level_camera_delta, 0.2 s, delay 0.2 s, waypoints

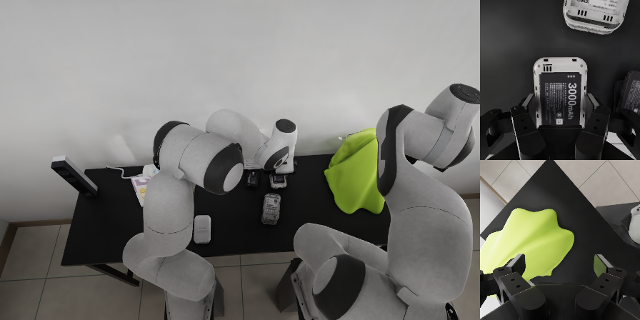R 470 778 438, 2 100 2, -65 3 -76, 85. L 138 1085 584, 1 100 -2, -100 1 -5, 60. Camera 1129, -2 85 52, 100 2 0

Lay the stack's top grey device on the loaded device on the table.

R500500500500499500500 L497509512502499502460
